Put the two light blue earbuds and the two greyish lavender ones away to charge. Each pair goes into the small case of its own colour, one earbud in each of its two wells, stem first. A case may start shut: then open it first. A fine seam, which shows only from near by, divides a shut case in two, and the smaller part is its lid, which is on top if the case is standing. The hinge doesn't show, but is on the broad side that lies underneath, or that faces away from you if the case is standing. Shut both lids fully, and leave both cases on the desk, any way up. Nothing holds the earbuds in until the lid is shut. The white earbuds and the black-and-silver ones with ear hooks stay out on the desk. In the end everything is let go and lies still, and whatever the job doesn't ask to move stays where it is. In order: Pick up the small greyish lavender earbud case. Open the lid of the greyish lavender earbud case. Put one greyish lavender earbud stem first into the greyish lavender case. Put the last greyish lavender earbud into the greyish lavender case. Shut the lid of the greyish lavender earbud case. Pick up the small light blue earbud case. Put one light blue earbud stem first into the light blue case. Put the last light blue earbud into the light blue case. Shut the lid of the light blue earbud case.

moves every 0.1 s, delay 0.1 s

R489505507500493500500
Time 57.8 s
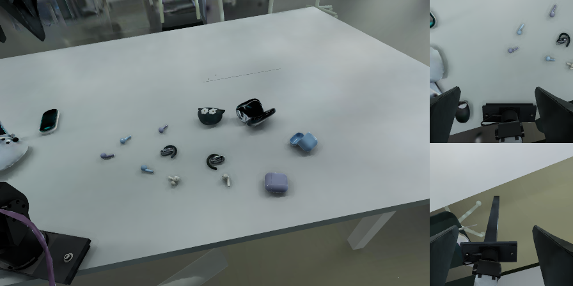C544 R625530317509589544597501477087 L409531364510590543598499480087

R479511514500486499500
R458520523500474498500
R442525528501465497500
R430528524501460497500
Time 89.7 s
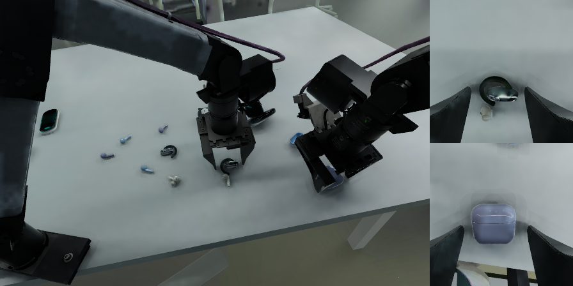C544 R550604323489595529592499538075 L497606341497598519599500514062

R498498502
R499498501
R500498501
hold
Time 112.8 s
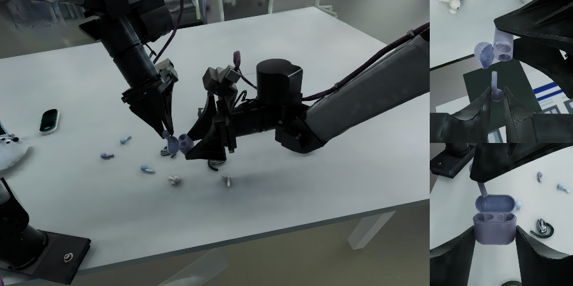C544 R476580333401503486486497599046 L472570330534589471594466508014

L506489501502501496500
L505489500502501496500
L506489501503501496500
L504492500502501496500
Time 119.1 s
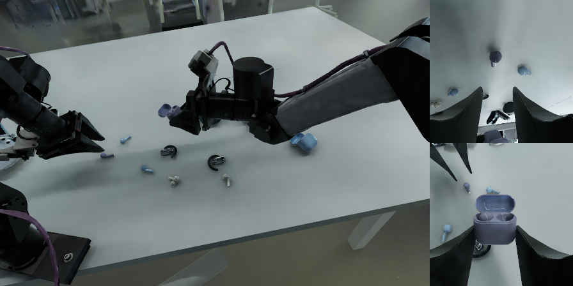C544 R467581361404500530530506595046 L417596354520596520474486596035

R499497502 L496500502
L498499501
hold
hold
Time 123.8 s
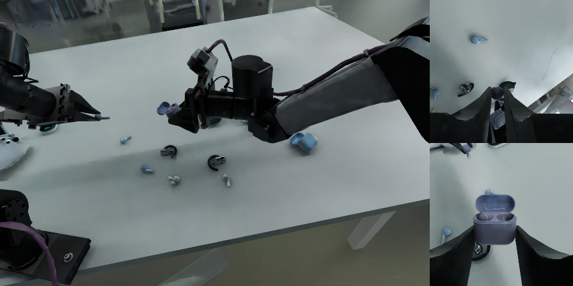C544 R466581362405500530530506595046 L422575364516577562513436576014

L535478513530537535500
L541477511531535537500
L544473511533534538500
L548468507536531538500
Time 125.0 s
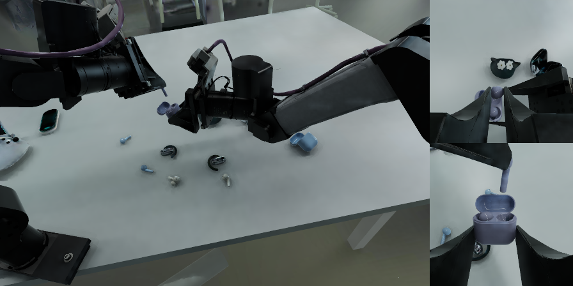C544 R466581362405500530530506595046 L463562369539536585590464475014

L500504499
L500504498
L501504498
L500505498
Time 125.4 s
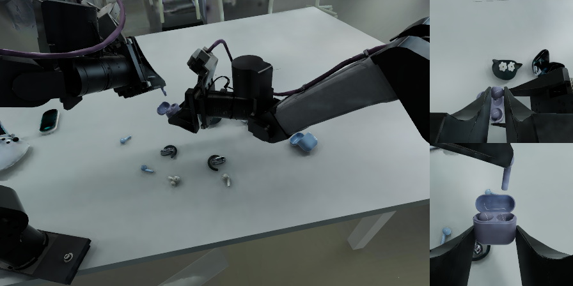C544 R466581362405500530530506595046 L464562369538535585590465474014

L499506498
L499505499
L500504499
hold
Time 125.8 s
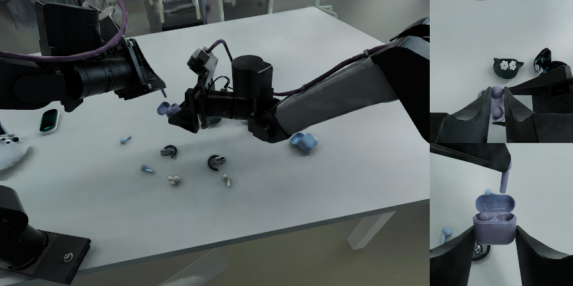C544 R466581362405500530530506595046 L463563368538536585591466474014

hold
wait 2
L503505501498500500500
L506510502496500501500
L507513501496501502500
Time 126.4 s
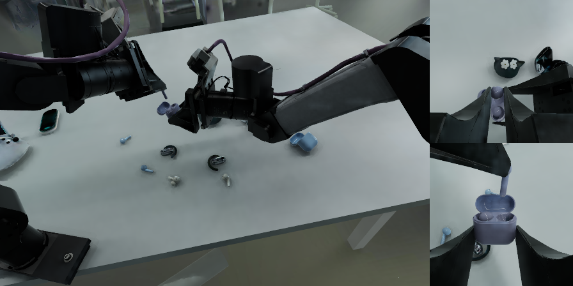C544 R466581362405500530530506595046 L464566368537539584591468475014

L508509501496501501500
L508506500497501500500
L509506500497501500500
L509506499497501500500
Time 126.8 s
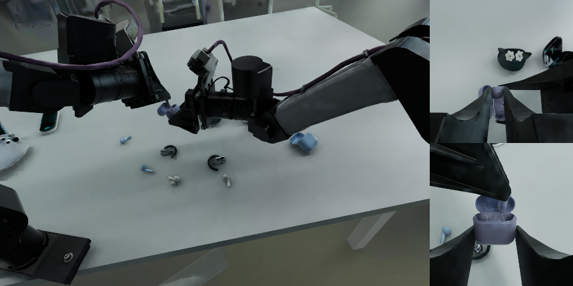C544 R467582362405501530530507595046 L465571368536543583592471475014

R500495500 L508506498497502500500
R500492501 L508503498
R500491501 L507501498
R500491501 L507501498
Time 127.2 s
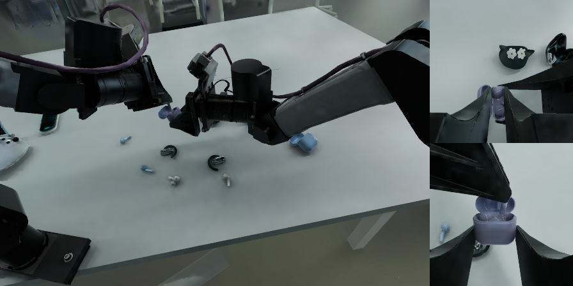C544 R467583362405502530530507595046 L465572368535544582593472475014

R500491501 L506501498
R500491500 L506501498
R500491501 L506501498
R500492501 L506501498
R500492500 L505501498
R500494500 L503499499
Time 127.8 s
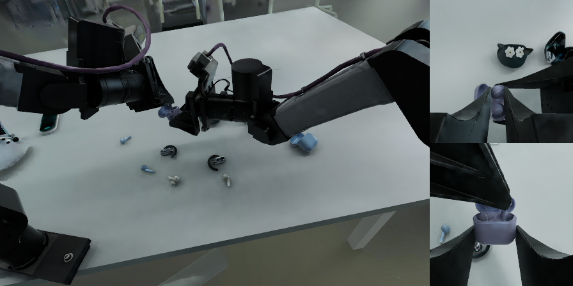C544 R466582362405500530530506595046 L466575367537547580592472474014

R500497500 L501492502
R500497500 L500492503
R500497500 L500492503
R500497500 L500492503
R500497500 L500492503
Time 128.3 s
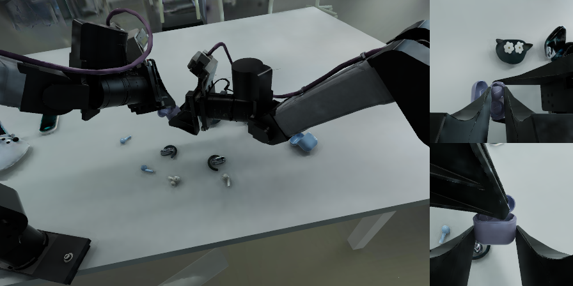C544 R466582362405500530530506595046 L467575367537547580592471474014

R500498500 L500493502
L499495501
L499497501
hold
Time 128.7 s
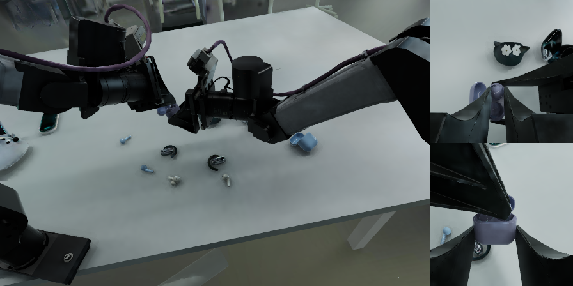C544 R466581362405500530530506595046 L467573367538546581592470474014

hold
hold
L500500500500499500514
L500500500500500500509
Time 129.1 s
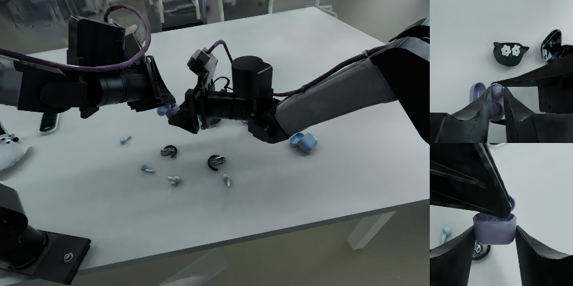C544 R466581362405500530530506595046 L467573367538546581592470474018

L499500500500500500505
L499501500
hold
hold
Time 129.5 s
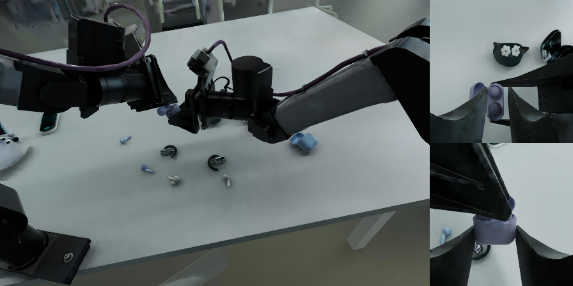C544 R466581362405500530530506595046 L467573367538546581592470474023

hold
L498493501502499499500
L496486502503498497500
L492478504505497495500
L489474505506496495500
L480484506504494496495
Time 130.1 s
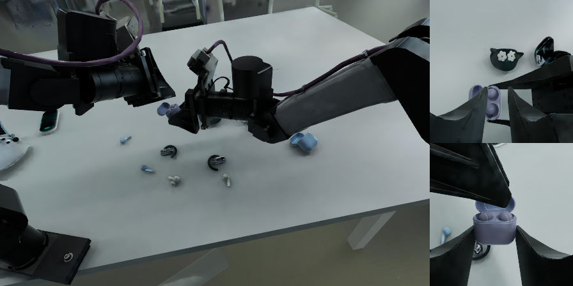C544 R466581362405500530530506595046 L466566368539539583590466473023

L473495505503493498495
L468508504500492501492
L465520500498492503494
L466526499496492505493
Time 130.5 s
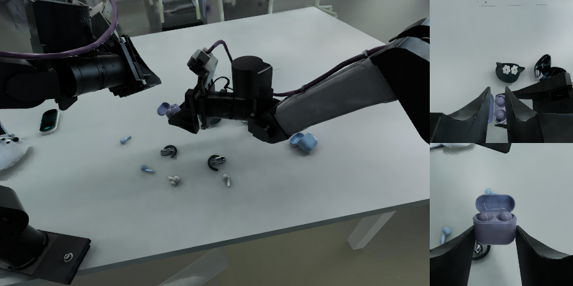C544 R466581362405500530530506595046 L458561370534534588591464479013

L468529497496493505500
L481534496494496507500
L493539495492500508500
L502541494491502509500
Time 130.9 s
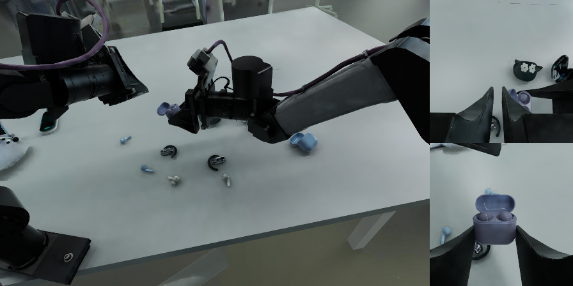C544 R466581362405500530530506595046 L452567370529538588593466484009

L505545493490503510500
L505540492491503509500
L505535491492503509500
L502526493494502507500
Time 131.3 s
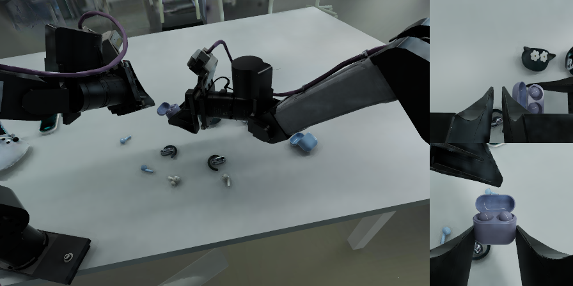C544 R466581362405500530530506595046 L454576369528547584594471485009

L499519495496501505500
L498513497498501504500
L498512497498501504500
L498512497498501504500
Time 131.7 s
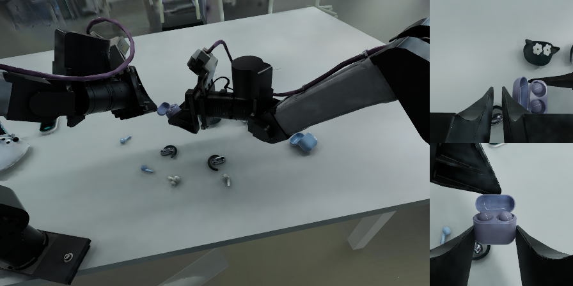C544 R466581362405500530530506595046 L455578368528549583595472484009

L498512497498501503500
L498510497498500503500
L498508497
L498507497
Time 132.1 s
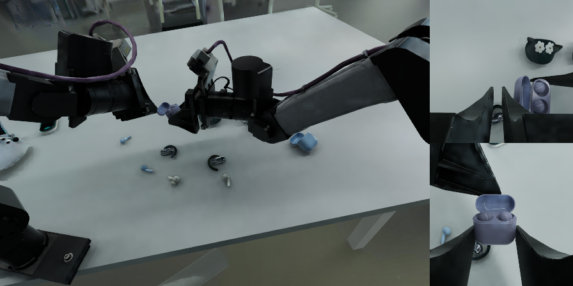C544 R466581362405500530530506595046 L455579368528550582595473484009

L497505498
L497504499
L498502500
L498501500
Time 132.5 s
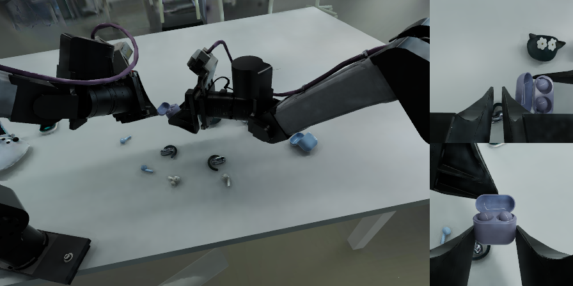C544 R466581362405500530530506595046 L455581367527551581595474484009

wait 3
L502496500501501499500
L504492499502502498500
L506488498503502498500
L508484498504503497500
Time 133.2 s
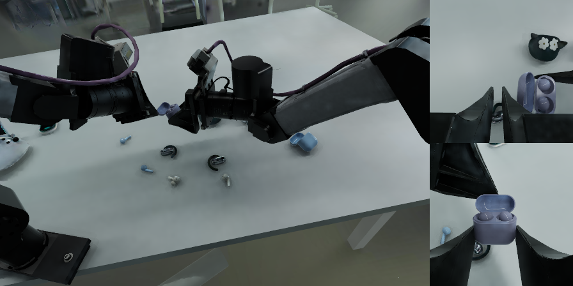C544 R466581362405500530530506595046 L455581367528551581595474484009

L509480499505503496500
L509478499505502495500
L511479499505503495500
L514480498504504495500
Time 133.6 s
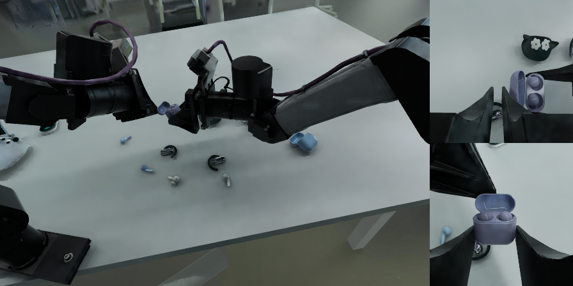C544 R466581362405500530530506595046 L456578366529548583595474482009

L517482498503505495500
L520483498503506495500
L520482499503505495500
L520482500502505495500
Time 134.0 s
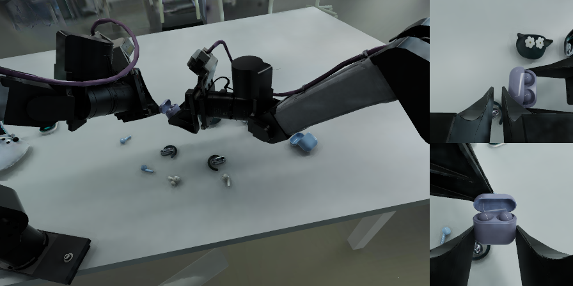C544 R466581362405500530530506595046 L459577365532548582594474478009

L517482502502504495500
L514484504502503495500
L511486503502502496500
L511486503502502496500
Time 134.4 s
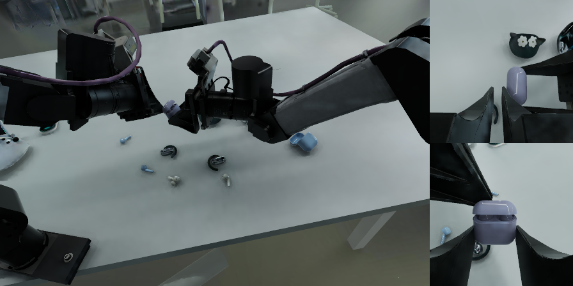C544 R466581362405500530530506595046 L461577364534547582594474477009

L510485504502502496500
L510486504502502496500
L508488503501502496500
L505493501500501497500
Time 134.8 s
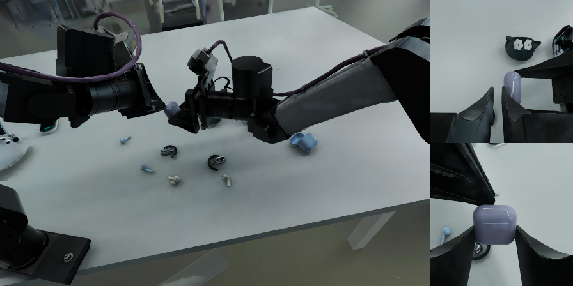C544 R466581362405500530530506595046 L462574365535545582593473476009

L505494501
L505494501
L505494501
L504495501
